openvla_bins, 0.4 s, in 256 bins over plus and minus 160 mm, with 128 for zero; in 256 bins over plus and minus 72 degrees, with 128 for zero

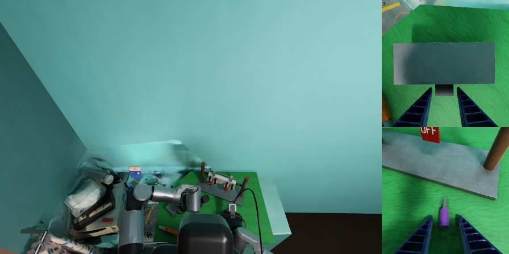R 241 527 1142, 3 -13 99, 100 0 -2, 40. L -59 492 1124, -30 47 83, 63 -56 54, 39. Camera 1267, -2 -71 -71

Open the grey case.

128 128 128 128 128 128 206 128 128 128 128 128 128 75
